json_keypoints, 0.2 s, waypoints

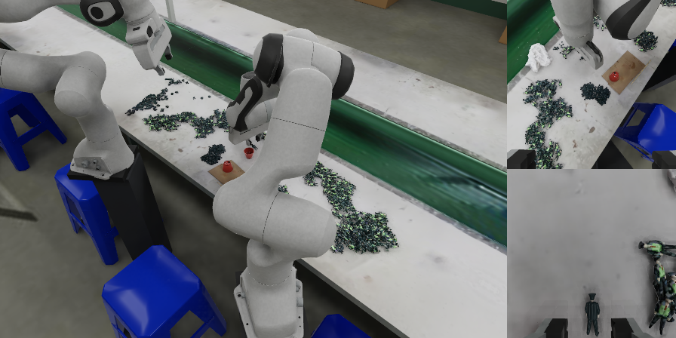R 408 47 38, 0 -1 -100, 97 -23 0, 29. L 212 237 376, 17 -20 -97, -80 -60 -1, 78. Camera -339 -629 941, 51 46 -73, 67 -74 -1
{"right": {"points": [408.9, 48.2, 157.8, 384.5, 52.8, 37.8, 432.3, 41.5, 37.7]}, "left": {"points": [191.9, 261.4, 492.2, 172.8, 207.8, 375.9, 251.0, 266.4, 377.0]}}

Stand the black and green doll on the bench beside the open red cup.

{"right": {"points": [411.8, 50.6, 151.0, 387.3, 56.2, 31.1, 435.4, 45.8, 30.9]}, "left": {"points": [192.0, 261.4, 492.3, 172.8, 207.7, 375.9, 251.0, 266.3, 377.1]}}
